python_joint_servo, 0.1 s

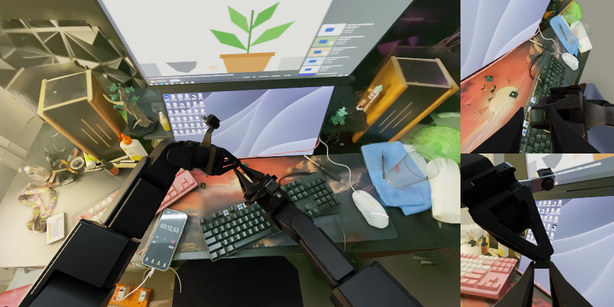R joints 3 8 27 -75 4 15 -38, 471 2 152, 69 68 26, 69 -73 7, 16. L joints 10 -14 -24 89 58 -20 -63, 483 15 168, 15 -82 -55, -60 -52 61, 29. Torso joints 0. Base. Camera 218 24 655, 51 0 -86, -1 -100 -1
right.servo_j([0.049, 0.148, 0.477, -1.314, 0.062, 0.266, -0.661])
right.gripper.move(0.016)
left.servo_j([0.175, -0.247, -0.411, 1.550, 1.014, -0.341, -1.094])
left.gripper.move(0.029)
torso.move(0.000)
base.move(0.000, 0.000, 0.000)

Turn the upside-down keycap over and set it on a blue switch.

right.gripper.move(0.014)
left.gripper.move(0.013)
